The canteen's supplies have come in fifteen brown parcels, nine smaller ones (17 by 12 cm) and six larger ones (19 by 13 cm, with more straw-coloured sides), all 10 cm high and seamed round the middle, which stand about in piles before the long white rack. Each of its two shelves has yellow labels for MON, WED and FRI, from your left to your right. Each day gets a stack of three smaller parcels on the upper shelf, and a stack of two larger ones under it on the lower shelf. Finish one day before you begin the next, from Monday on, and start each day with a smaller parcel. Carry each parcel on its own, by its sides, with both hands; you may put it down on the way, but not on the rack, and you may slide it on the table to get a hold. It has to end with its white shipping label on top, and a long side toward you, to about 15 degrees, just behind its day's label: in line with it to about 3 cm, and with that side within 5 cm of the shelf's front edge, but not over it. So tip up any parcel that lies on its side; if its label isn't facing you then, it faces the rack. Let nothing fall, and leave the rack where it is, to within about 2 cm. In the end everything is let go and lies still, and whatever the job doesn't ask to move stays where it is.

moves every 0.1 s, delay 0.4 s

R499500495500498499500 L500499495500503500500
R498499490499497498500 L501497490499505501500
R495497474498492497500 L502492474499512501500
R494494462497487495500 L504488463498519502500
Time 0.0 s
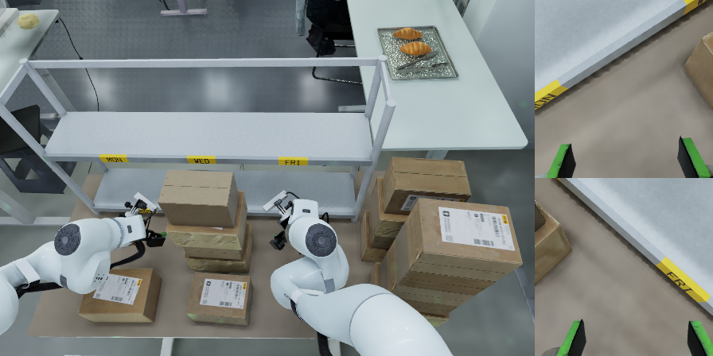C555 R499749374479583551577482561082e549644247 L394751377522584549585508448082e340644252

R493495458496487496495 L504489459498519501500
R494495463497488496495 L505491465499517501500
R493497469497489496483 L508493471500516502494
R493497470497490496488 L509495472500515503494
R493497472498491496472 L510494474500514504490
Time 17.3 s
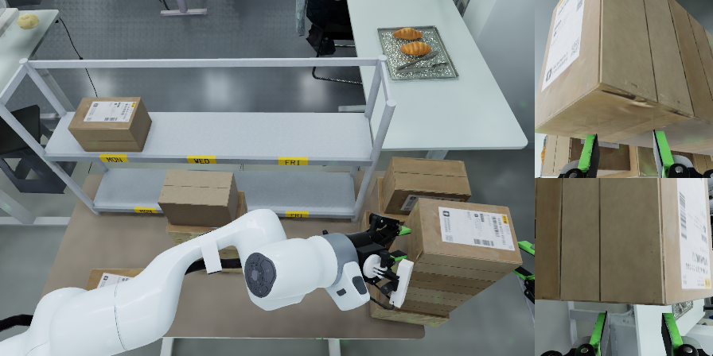C555 R609670317466551579509418557045e534664199 L561671325583545533489571431046e397668275

R480486508 L490486504499499500500
R472484513 L481483509499499501500
R471488513 L480486508
R477493509 L487492504500500500500
R487498503 L497499499
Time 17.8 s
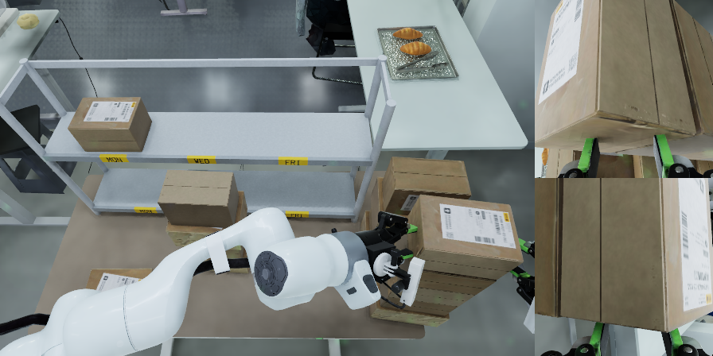C555 R606668319468551580509418557045e534667196 L563670326582546534489571431046e401671276

R491498502 L501499498
R493499500 L503498497
R493499500 L503498497
R493499500 L503498497
R493499500 L503498497
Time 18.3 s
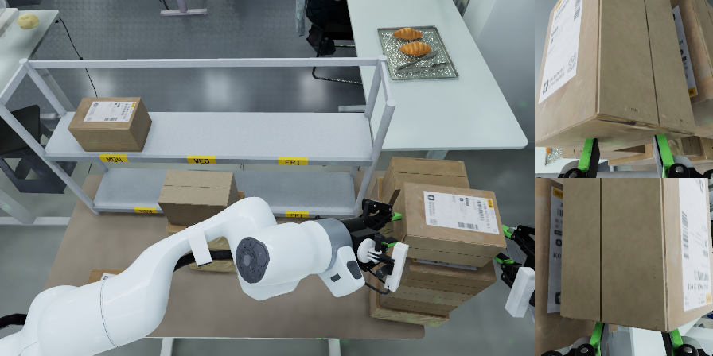C555 R599664323468552579509418557045e532668196 L555665330581547536489571430046e395665276

R493499500 L503498497
R493499501 L503498497
R493499501 L503498497
R493499501 L503498497
R493499501 L503498497
R493499501 L503498497
R493499501 L503498497
R487498503 L498497500
R482496506 L492495503500500500500
R468492514 L478492510500499501500
R460490519500498501500 L469489514500498501500
R447490527500497501500 L456488520499497502500
R440489530501497501500 L450488522500497502500
R435490532501497501500e504505494 L445490524500497503500
R435490530e507503495 L446491523500496502500
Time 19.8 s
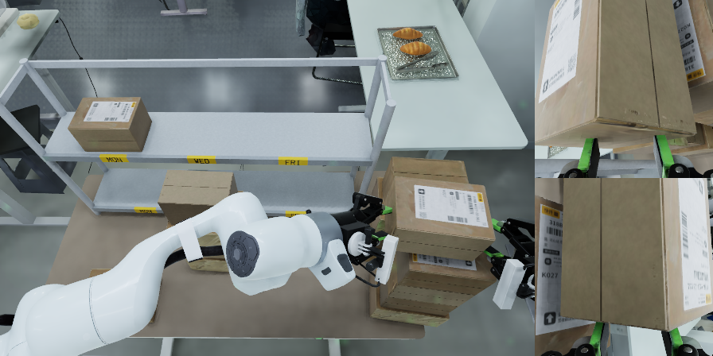C555 R592662327467552579509418557045e531668196 L549663335579548538490571430046e390662275

R436491530501497502500 L447491522500496502500
R436491531501497502500 L448491523500497503500
R436492531500497501500 L448491522500497503500
R435491531500497501500 L448491522500497503500
R434491529500497502500e510486513 L447492521500497502500
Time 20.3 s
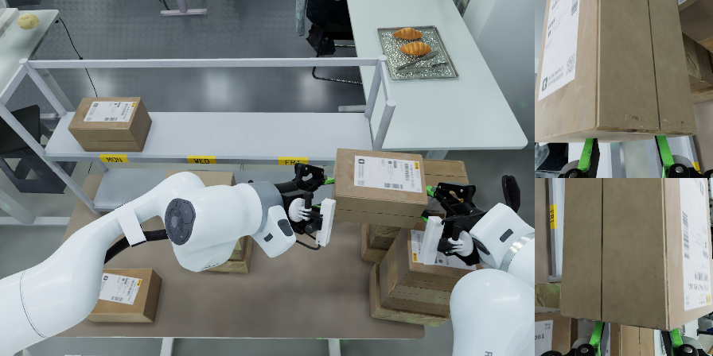C555 R564657344464552578507418557045e531668196 L520658350572552545492571430046e371650272

R434492529501497502500e512485516 L447492521500497502500
R434491528501497502500 L448493521500497503500
R434492527500497502500 L449493520500497503500
R434492526 L448493519500497503500
R433492526 L447494519500497502500
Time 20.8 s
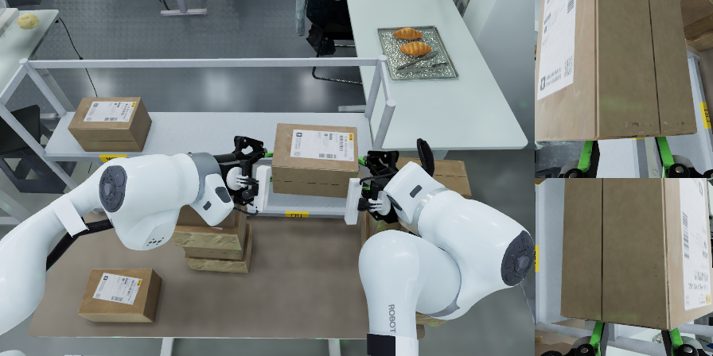C555 R533653361461551577506418557045e532662202 L489654366564557551494571430046e355645265

R432493524e496485529 L448494518500498502500
R432492524e496485532 L448494518500499503500
R432493522 L447494518500499503500
R432493522 L447494517500499502500
R432494521 L448495517500499502500
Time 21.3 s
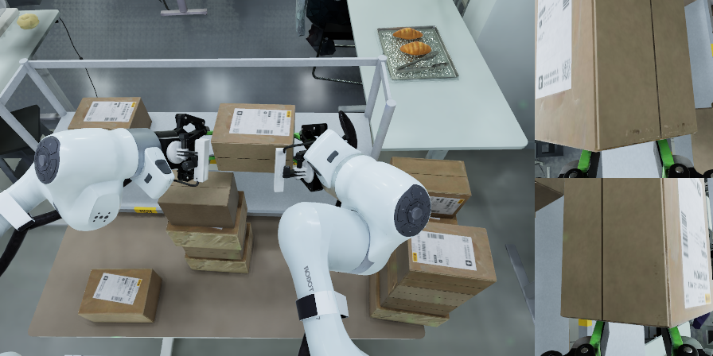C555 R502650376458550576506418558045e532654215 L457651380556560557495571430046e344644259

R432494521501501500500 L447496517500499503500
R432494521 L447496517500499503500
R433494521e490495547 L448496517500499502500
R439495520e496496548 L454496515500500502500
R445495519500499502500 L459496514500500502500
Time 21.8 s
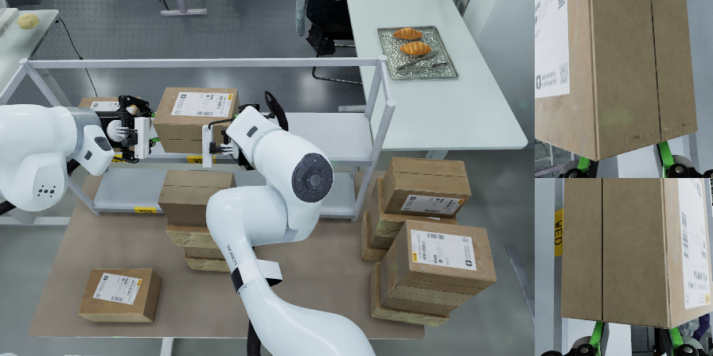C555 R469648389458551575506418558045e528649232 L424649393549564560494571430046e335644255

R454496515 L468497511500500501500
R462497511501498501500 L473498510500499501500
R476498506 L491499505
R475498507500498502500 L489498505
R467499509500498502500 L481498508500500501500
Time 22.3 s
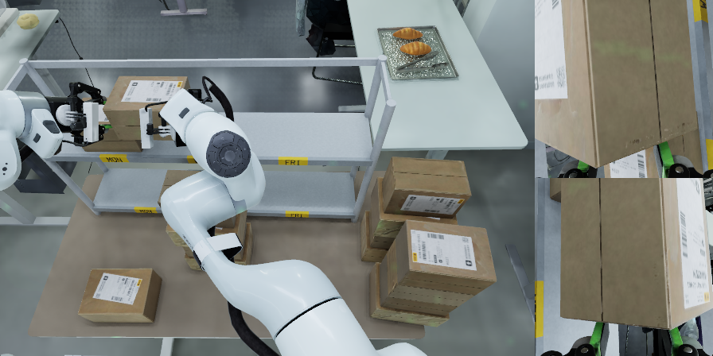C555 R438647401458550576506419558045e523647255 L393647404542566562494571430046e331644255

R454501514501496502500 L468500512500499502500
R449504517501496501500 L464499514500498502500
R447503518500495502500 L461501516500497502500
R447503518499494503500 L460503516500497502500
R456507516500495502500 L470505513
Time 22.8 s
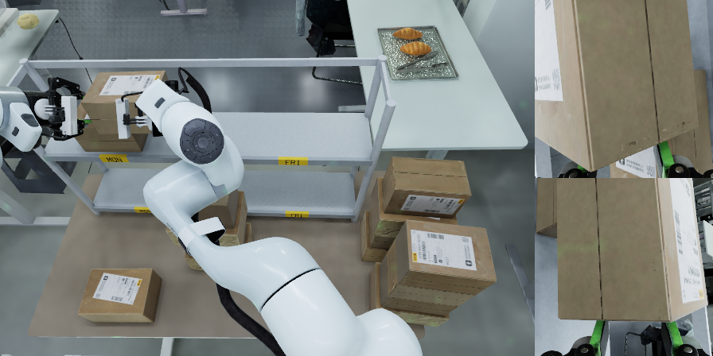C555 R426646406455549575506418557045e518651266 L381648408539566564495571429046e330644256

R466508513500496502500 L480506510500500501500
R476508506500496502500 L490506507
R482509504500497501500 L496507505500500500500
R489511502 L502507502
R490510499 L504507501
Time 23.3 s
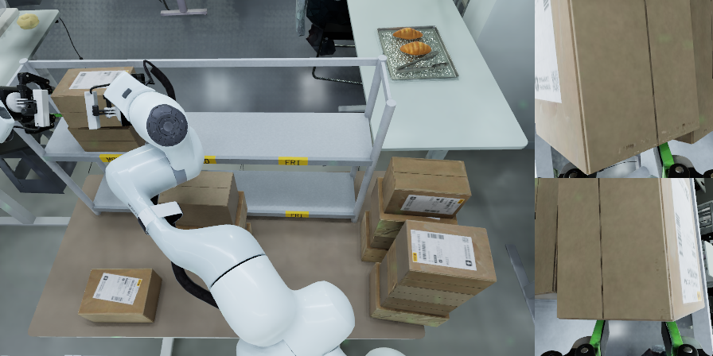C555 R402650417448547571504418557045e500667282 L357651417532568566497571429046e331644260

R493507499 L507503500
R495504499 L508501499
R499504499 L505500499
R502504499 L501500499
R506503498 L497500499
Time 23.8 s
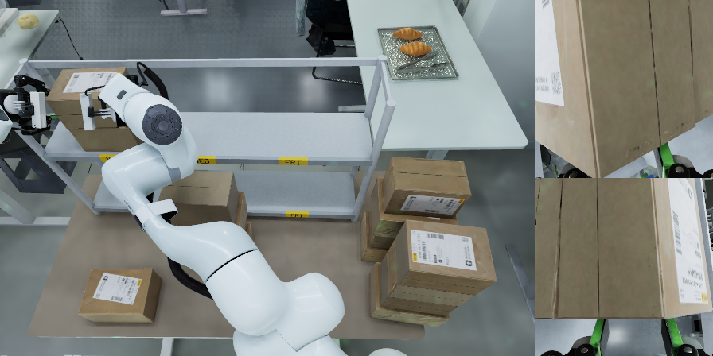C555 R399653419446547570503418558045e497671287 L354654419531568567497571429046e331644260

R509503498 L493499500
R509504500 L494498500
R506505500 L496498500
R502504500
R500503500
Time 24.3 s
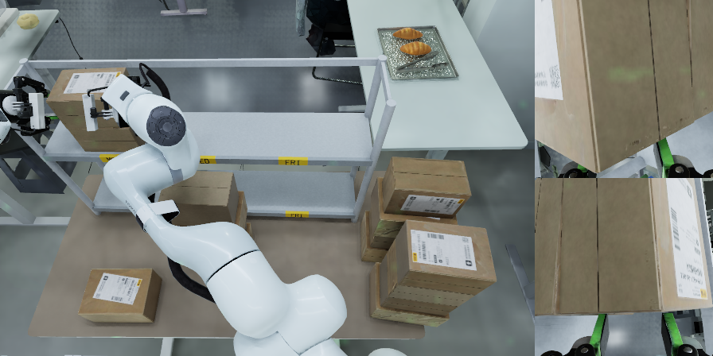C555 R401653418445547570504418557045e498669285 L352655419531568566497570429046e331645260

R499503500 L503498500
R500504501 L503498500
R500504501
R500504500
R499502500
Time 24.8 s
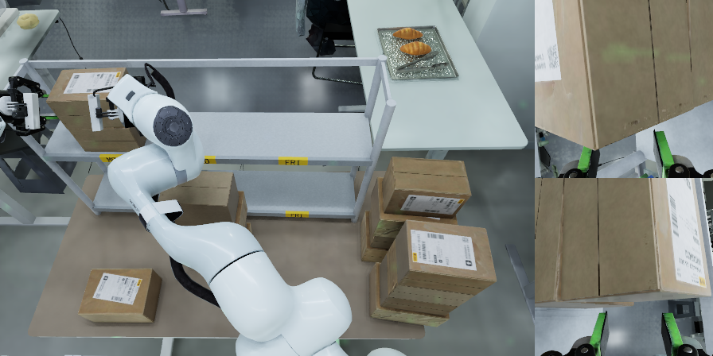C555 R403653418445547570504418558045e499667283 L350654419532568566497571429046e330645260

hold
hold
hold
hold
hold
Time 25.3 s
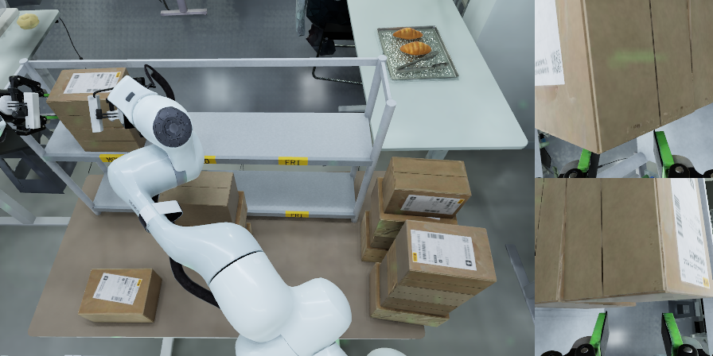C555 R403654418445547570503418558045e500666282 L351654419532568566497571429046e330645260

hold
R504500498499499501500 L496500496499499500500
R509501495498499501500 L493500491498499500500
R522503487495498501500 L489498479494499500500
R530505481492498501500 L487498470491499499500
R535507478489498500500 L491498466489498499500
R535507477488499499500 L498501467489499499500
R534506476487500499500 L511503469488500499500
R534507475486501499500 L515504469487500499500
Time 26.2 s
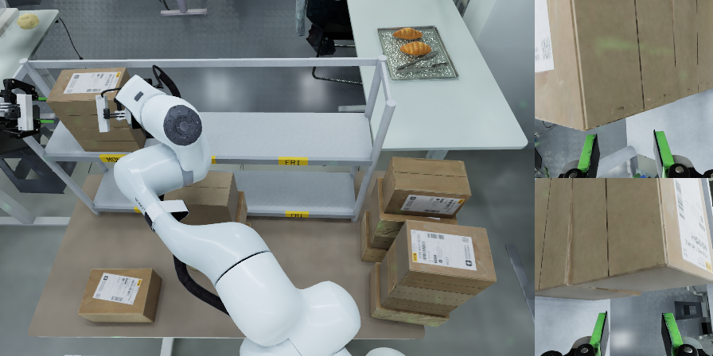C555 R408654415444549567504421561045e504662279 L348654413532572562498566425046e329645258

R537508474484501497500 L527505471485500499500
R540508472482502496500 L535507473484501498500
R546508468479503495500 L550510476481502497500
R550509465477504494500 L558511477479502497500
R552509464477503493500 L564510479479503497500
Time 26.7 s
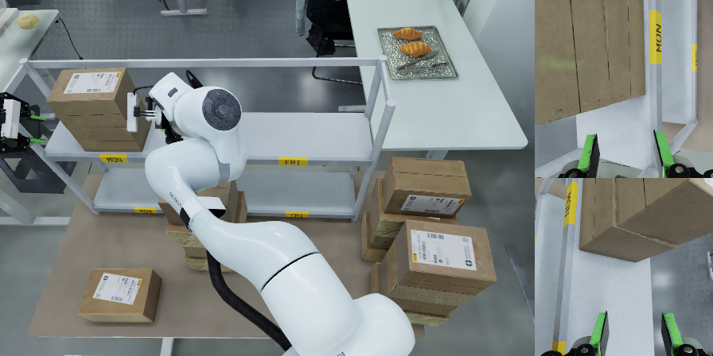C555 R428658402445565552504440580045e523650271 L352656394533584542499545411046e329645256

R550508464478503493500 L563510481480503497500
R550509463479502493500 L562510481479502496500
R550508462480502493500 L563509482479501496500
R545507466482501494500 L556506485481501497500
R540506470484500495500 L549505487483501498500
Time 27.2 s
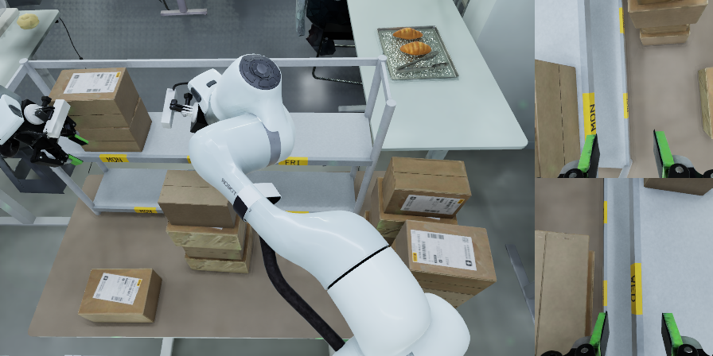C555 R451662386453584527506473596045e539646270 L380661382538592510495513401046e338645266

R526505480489500496500e516502506 L531502492489500498500
R515502487493500498500e513502505 L518500496493499499500
R506501494 L504498497497499500500
R502501498 L501498498
hold
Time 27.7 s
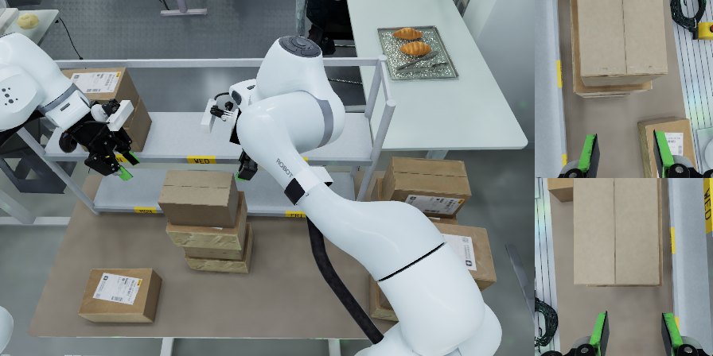C555 R474666369462593498508505600045e551646272 L410667372542588477492478403046e352649282

hold
hold
hold
hold
hold
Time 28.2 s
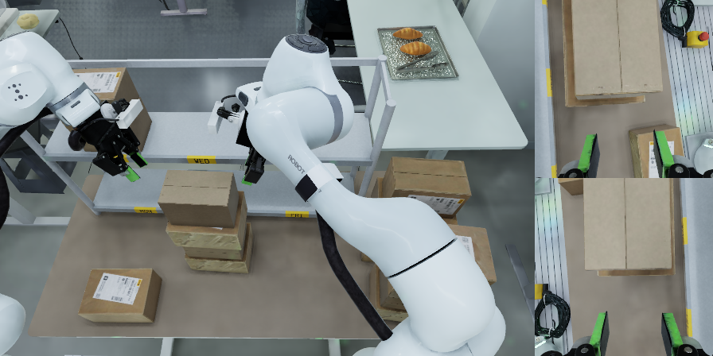C555 R477666367463593495508509599045e554646273 L412666371543586473492474404046e354650285

R500505498 L501505499
R499510498 L501510499
R497524497 L503525498
R495535496 L505535497
R492544495501500500500 L508544495
R491545496 L508545495501500499500
R491534497 L507534496
R491522499 L508523497
R488508500 L513509498
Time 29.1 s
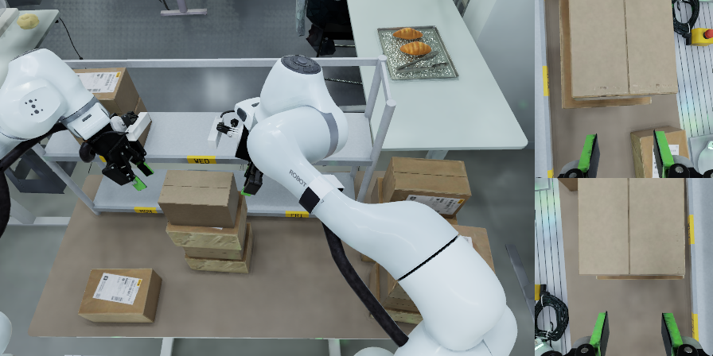C555 R475678365464593494508510599045e560647272 L414678370542587473493474404046e352648280

R482504500e492500505 L518504499
R481501502e488499506 L517501500
R485500502 L514500501
R490493501 L510494500
R490487500 L509488499
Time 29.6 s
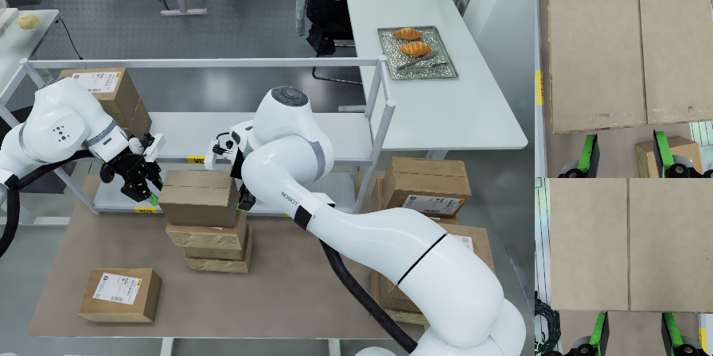C555 R469691364463593494508509599045e563647271 L419691368543586474492475404046e349646275

R487475499 L504476499
R483468499501500503500 L501468500
R483473500501500503500 L501472500
R486483500 L504482500500499498500
R490493500 L508494500
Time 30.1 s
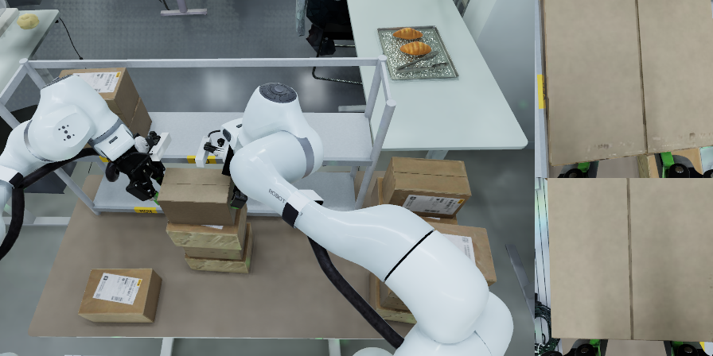C555 R466688365465593494508509599045e558647273 L421688369542587474493475403046e350647276

R491495498e501501502 L509496499
R491497498e505501502 L509498498
R492498498 L509498499
R492498498 L510498499
R492497498 L510498499
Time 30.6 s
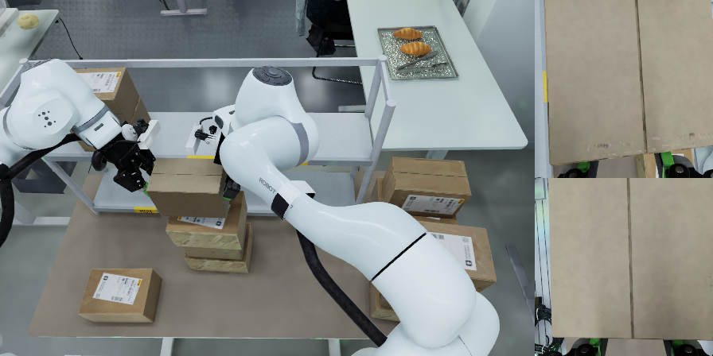C555 R463680366464593495508508599045e553646273 L418679369542587475494476403046e351647278

R492497498 L510498499
R492497498 L509498499
R492497498 L509498499
R492497498 L509498499
R492497498 L510498499
R492497498 L510498499
R492497498 L509497499
R489492499502500503500 L507492499
R486487499503500503500 L504487499501500498500
R477474500507500504500 L495474500506500498500
R470466501511500505500 L488465500510499498500
R460454502519499505500 L478453500518498498500
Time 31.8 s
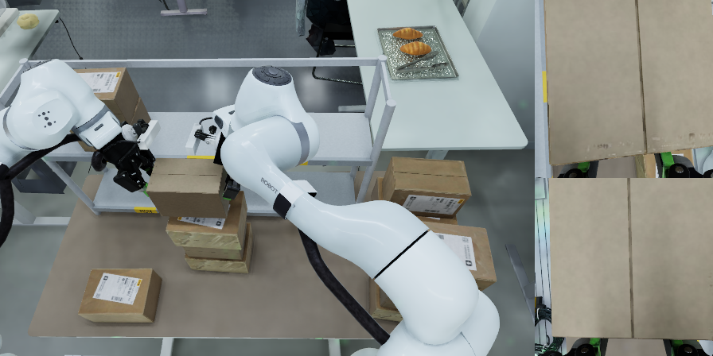C555 R463679366463593495507508599045e553647274 L418679369542587475494476403046e350647277

R456449503525498505500 L475449501524499498500
R456448503529498505500 L475450502529499499500
R458451503530498505500 L477454502530499499500
R461455506531497504500 L480459505530499499500
R461457506531497504500 L480461506530500499500
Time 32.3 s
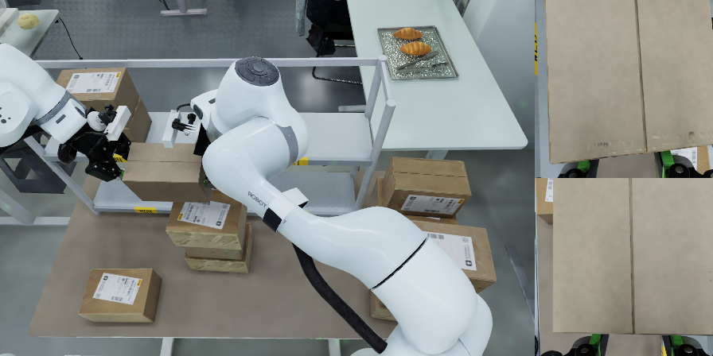C555 R452663368459590515505486599045e551646272 L407662371544590495495497400046e343645269

R462461509531498503500 L481465510530500500500
R462463511531498503500 L480467512531500500500
R463467514530498503500 L480471516530500500500
R463470517530498503500 L480473519529500500500
R463475524528498502500 L480479527526501500500
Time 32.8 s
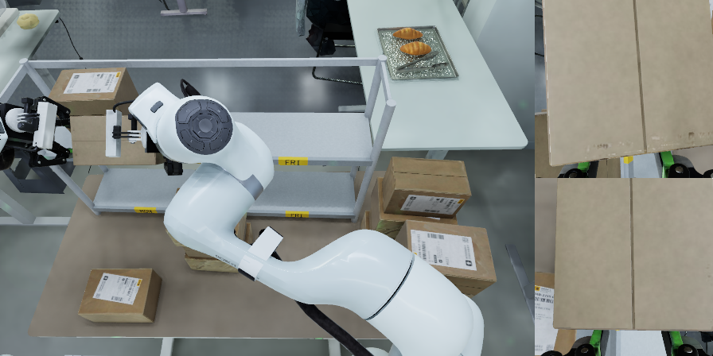C555 R434638373455567559502435576045e549645269 L390637375544578545497551414046e326646247

R462477529526498502500 L478482532525501500500
R464483534521497502500 L479488538521501500500
R466488537517497501500 L481492540517501500500
R469495539512497501500e441526515 L485499542510501500500
R470498538508497501500e449531526 L485501543507501499500
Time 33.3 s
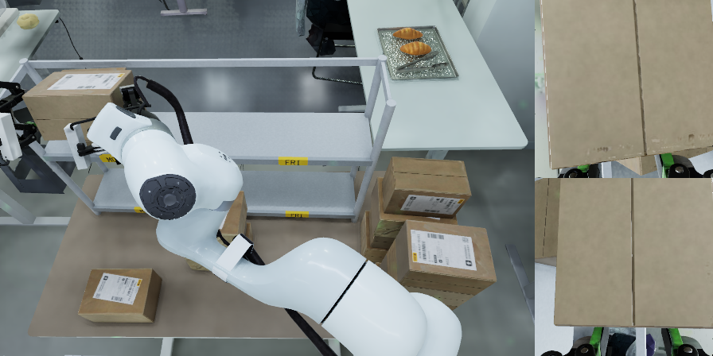C555 R419623386453528584500405532045e536646267 L374622387542544579498588452046e317650236

R471503535504496501500 L487505541503501500500
R474505535502496501500 L490508540
R479508528501496501500 L494511532500501500500
R481510520500497501500 L496512526
R486510508 L501512515
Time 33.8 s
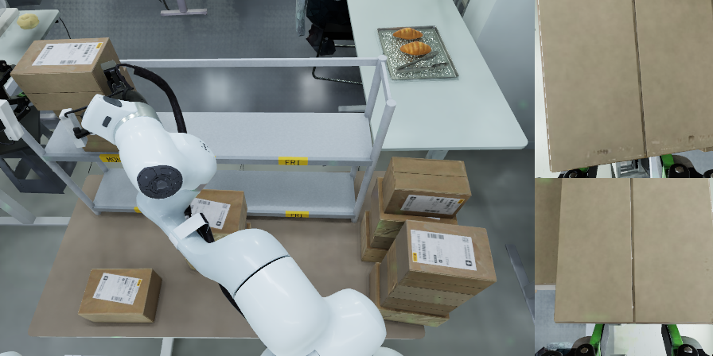C555 R405622407450508586499400509045e509657275 L360621409541524588499596474046e314649247

R489509503 L504511510
R492506498 L507508504
R493504497 L507507502
R494502495 L508504500
R494501495 L508503499
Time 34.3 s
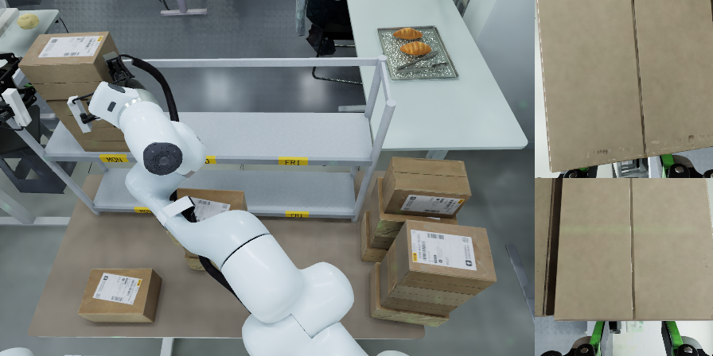C555 R399628421448508585499400509045e502670291 L355627423540524588499597474046e313649258

R497500495 L505502499
R501500495 L501502499
R504500495 L498502500
R507499495 L494502500
R508499497 L492501501
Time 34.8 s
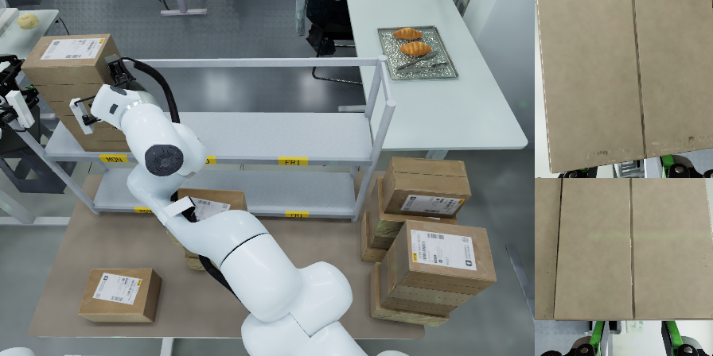C555 R399630422448508585500400509045e502670291 L354629423540524588499597475046e313649258

R508499498 L492500500
R503500499e499498494 L496500500
Re497500495
R498499497
hold
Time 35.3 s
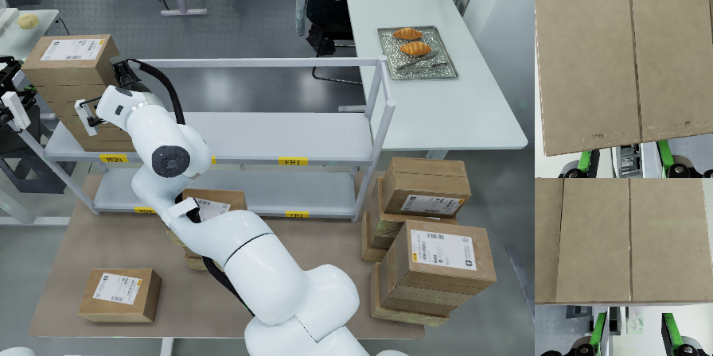C555 R402630421447508584500400509045e504667288 L352629423541524588499597474046e311650258

R502498500
R500499499
hold
hold
R503501497 L498501498500499500500
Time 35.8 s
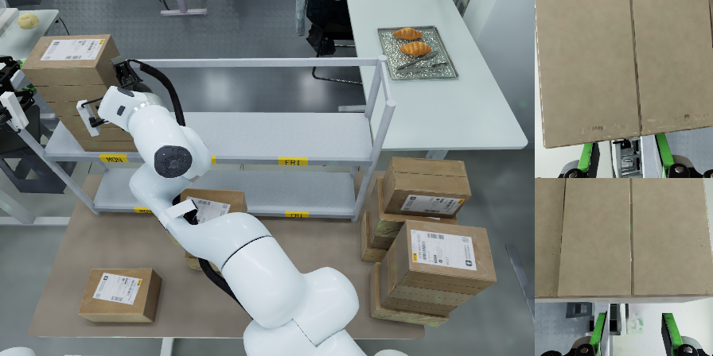C555 R402630421447508584500400509045e503666287 L351629423542524588499597474046e311650258

R506503496 L495502496
R516509490497500500500 L489508487498498501500
R523514484496501500500 L486512480497497501500
R528520477494501500500 L488517472496496501500
R529524475494502500500 L493519469496497501500
R527523476494502500500 L501521470496497501500
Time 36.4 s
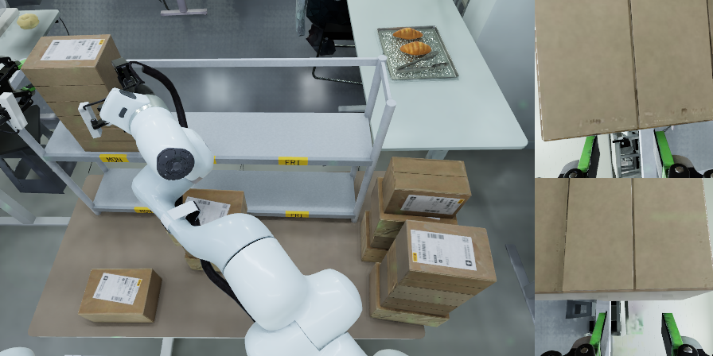C555 R404631419447508584500400509045e505664284 L350630422541524588499597474046e310650256

R524521477494502501500 L505520471496498501500
R520519479494502500500 L511520474496498501500
R519518481494502500500 L513519476496498501500
R519517482494502500500 L514519478496499501500
R519517483495502499500 L515519478497499501500
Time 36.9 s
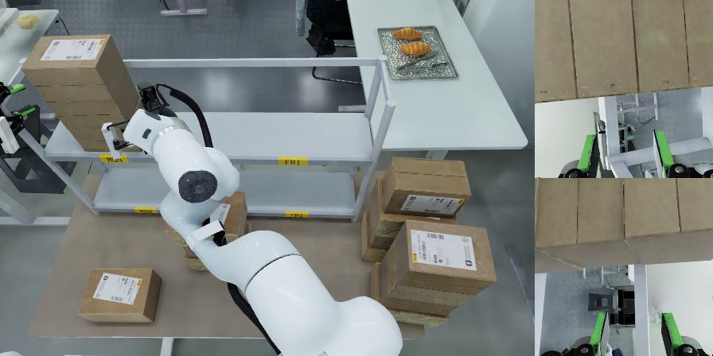C555 R417641408449516584501402520045e516652269 L346639409536531588498594467046e309652243

R519517481494502500500 L516520477497500500500
R519517480494503500500 L518521476497499500500
R524519477493503499500 L524524475496500500500
R527522474492503499500 L527528473495501500500
R532527468489502500500 L533533468494502500500
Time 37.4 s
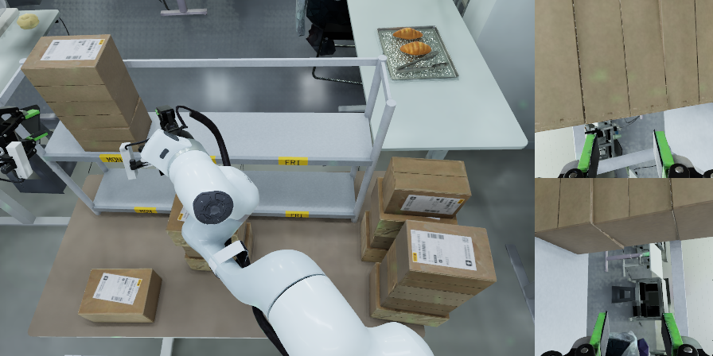C555 R426652398451526583502405531045e524647257 L353648397535537586497592461046e312653232

R537530465488503500500 L536536465494501500500
R542532459487502499500 L541540463494501500500
R543532457486502499500 L542541463494501500500
R545532456485501500500 L542541463494501500500
R544531456486501500500 L542540463494500500500
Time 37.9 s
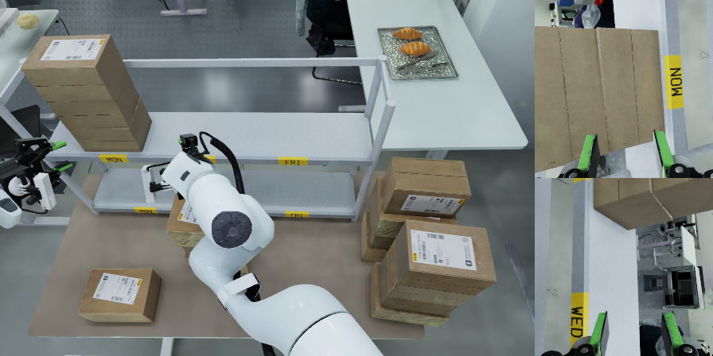C555 R439666385455540580504412547045e533646243 L368663383538545581496588453046e313657221

R544531455486500501500 L543541464494500499500
R544531455486501501500e542519464 L543540465494501499500
R539526460487500500500 L538535470495501499500
R534522464489500500500 L533530473496500499500
R523513476493500500500 L521520482
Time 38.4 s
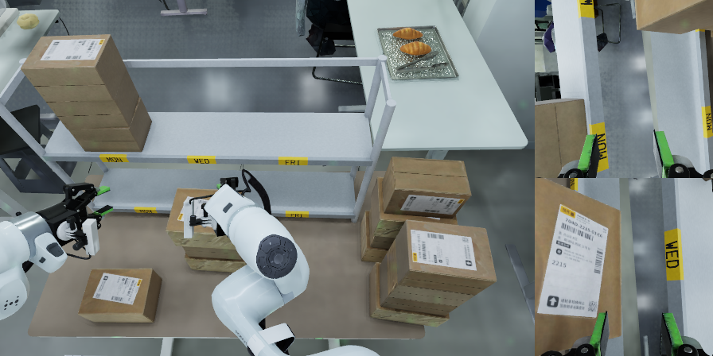C555 R461686362458561568505427568045e549649222 L391684363540554574495582443046e315662211

R514507485496500501500 L513513489499499500500
R504500494 L504505497
R501497499 L501503499
R500495499
R500495500 L499502501
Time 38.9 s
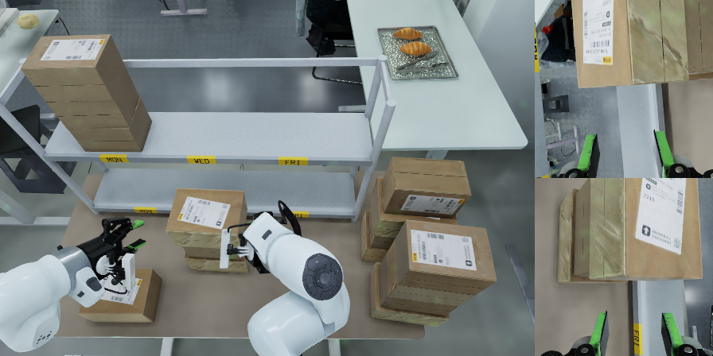C555 R478700344459573554506442582045e564658208 L407699348542559569495577437046e316664208

R500495500 L499501501
R500495500 L499501501
R500497499
hold
hold
hold
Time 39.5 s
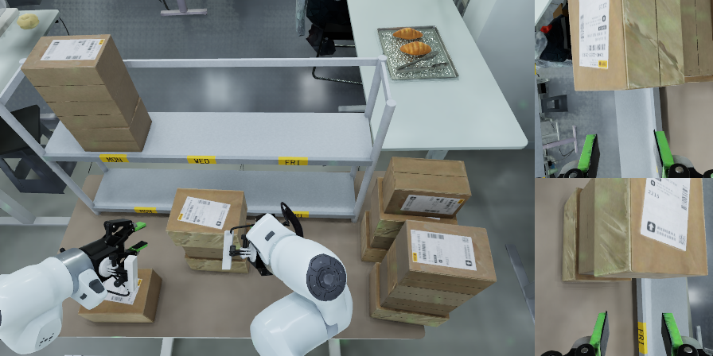C555 R478699343459573554506443582045e565659207 L408700348541560569495577436046e317664208

hold
R499505504 L501505504
R498511507 L502511508
R494524518501501500500 L505523519500501500500
R492533525 L507530526
R490537527 L509533530
R491533526500501500500 L510531528
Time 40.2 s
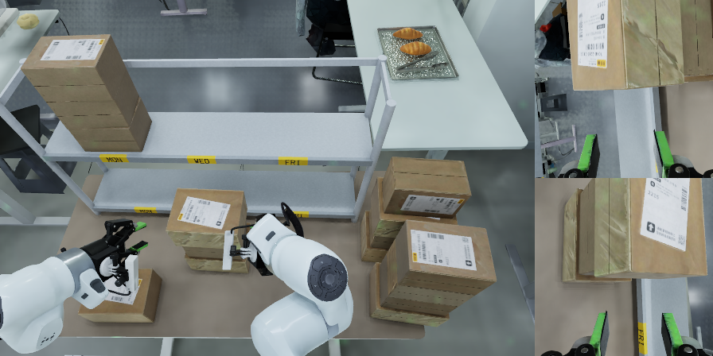C555 R478700344458573554506443582045e564658208 L408701349541560569495577436046e318663210

R490522518 L510520519
R490514513 L510512512
R486505506 L514503504
R482503504 L517501502
R482501503 L517500501
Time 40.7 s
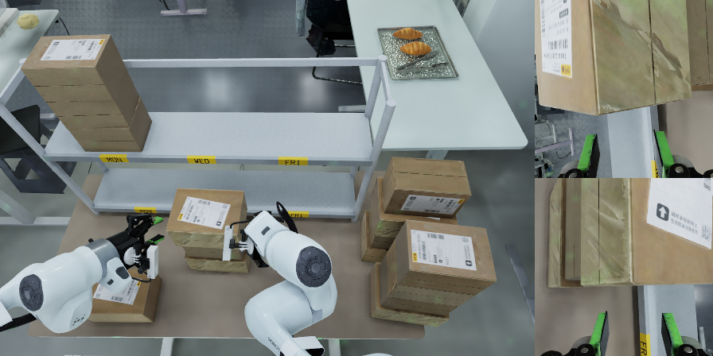C555 R474718356460573555507443582045e557650222 L413718362542560568495577436046e329650226

R486500504 L513500500
R487495501 L510495498
R486489500 L508489497
R476484501500499500500 L497483498
R468482502 L487481498
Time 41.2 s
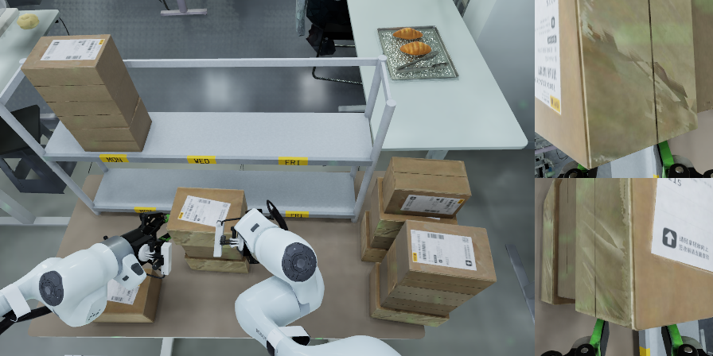C555 R469719358460573555507443582045e553647228 L418719363541560569495577436046e335647231

R467488503500500499500 L487487498
R474494503 L493492498
R484498501 L504496497
R488497499 L508496496
R491498499 L511497495
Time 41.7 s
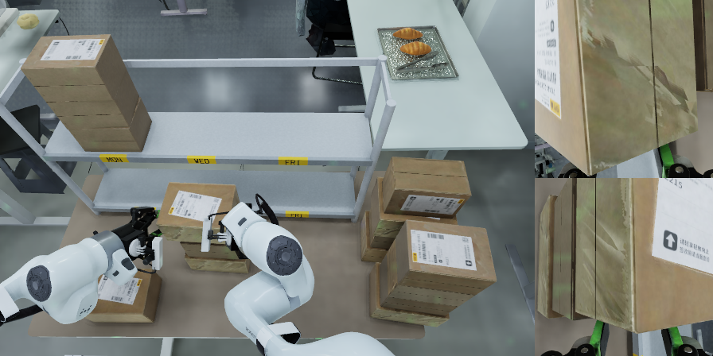C555 R462714360461574555507443582045e550647229 L412714365540560569495577436046e331649229

R490498499 L511497495
R490498498 L511497495
R490497499 L510497495
R490497499 L510497496
R490497499 L510496496
R490497499 L510496496
R490497499 L510497496
R490497498 L510497495
R490497498 L510497495
R490497498 L510497495
R485497500 L504496497500501499500
R479496501 L499495498
R464495505501500500500 L484494500500500500500
R454495508501500499500 L473494502
R440495512500500498500 L460494506500500500500
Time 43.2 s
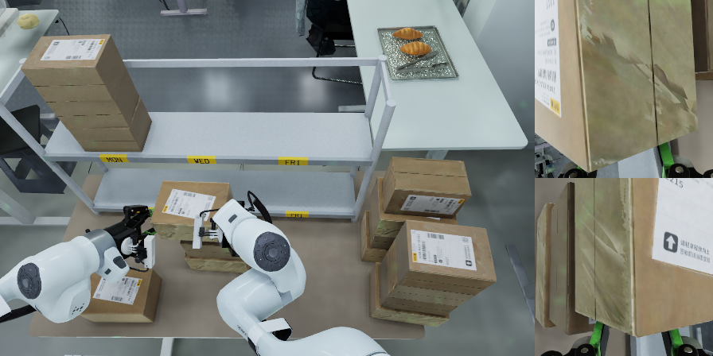C555 R459713361462575555506443582045e546646232 L409714366540560569495577436046e328650228

R435495515499501498500 L455495509500500500500
R439499515500501498500 L459498511
R446501513500501499500 L466500510500501500500
R455506510500502499500 L475505509
R458507509 L478507508500501500500
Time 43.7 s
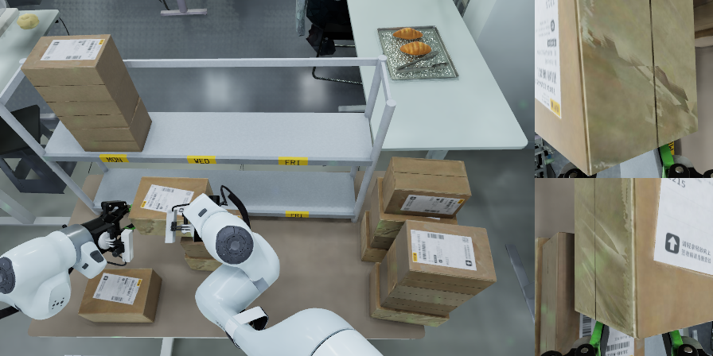C555 R442712365465576555505442582045e538645242 L391712370537561570497576436046e321653225

R461513508500502500500 L481514508
R462518507500502500500 L483519508501502501500
R462528507500503499500 L482531511501503501500
R462535509500504499500 L481538513
R466540515501504498500 L484542519500502500500
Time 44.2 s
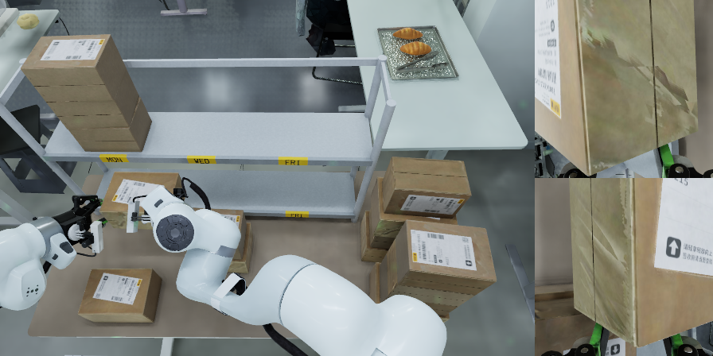C555 R421716373471578556505443582045e532647269 L370716376535562571497576435046e314655226

R469538521501503498500 L488540523501501501500
R474531529 L492533531
R476525534500501500500 L494529535501500501500
R480517539 L497520539500500501500
R481514540500500500500 L498517540500499501500
